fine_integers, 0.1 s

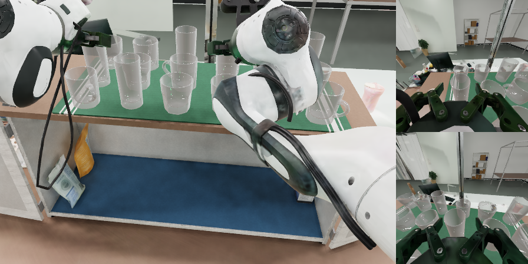R 587 -55 581, 88 14 -45, 16 -99 2, 88. L 586 315 586, 89 -4 -46, -5 -100 -1, 87. Camera -177 1 903, 79 3 -61, 6 -100 2
58719,-5482,58077,-26076,-2268,-16019,8780,58633,31504,58648,26664,-744,16167,8720

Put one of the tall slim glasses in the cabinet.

59286,-4099,57728,-25911,-2389,-15817,8780,60199,31233,57961,26538,-461,16397,8780
